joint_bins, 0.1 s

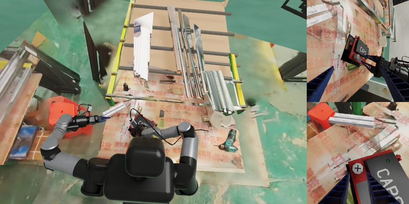R joints -76 -28 95 -106 -17 53 -11, 358 110 116, 49 51 -71, 72 -69 0, 37. L joints -34 86 -59 -73 -9 -60 -50, 380 316 219, 36 -78 -51, -3 -56 83, 103. Camera 10 -49 1379, 42 1 -91, 5 -100 1

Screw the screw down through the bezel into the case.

127 127 128 125 127 129 128 93 128 128 128 128 128 128 128 255
